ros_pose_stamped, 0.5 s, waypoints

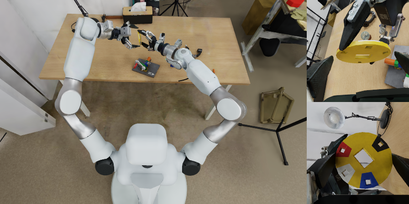R 649 57 227, 58 81 -5, 7 -11 -99, 86. L 642 56 229, 41 -76 -50, -83 -9 -55, 96. Camera -131 -18 877, 48 -1 -88, 0 -100 1
right_pose: {position: {x: 0.6488, y: 0.0574, z: 0.2273}, orientation: {x: -0.700, y: 0.181, z: -0.251, w: 0.643}}
right_gripper: {position: 0.0864}
left_pose: {position: {x: 0.6423, y: 0.0563, z: 0.2292}, orientation: {x: 0.549, y: -0.668, z: 0.493, w: 0.097}}
left_gripper: {position: 0.0958}

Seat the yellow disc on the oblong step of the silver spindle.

right_pose: {position: {x: 0.6397, y: 0.0472, z: 0.2105}, orientation: {x: -0.725, y: 0.236, z: -0.250, w: 0.597}}
right_gripper: {position: 0.0739}
left_pose: {position: {x: 0.5982, y: 0.0905, z: 0.2188}, orientation: {x: 0.591, y: -0.629, z: 0.497, w: 0.089}}
left_gripper: {position: 0.0962}
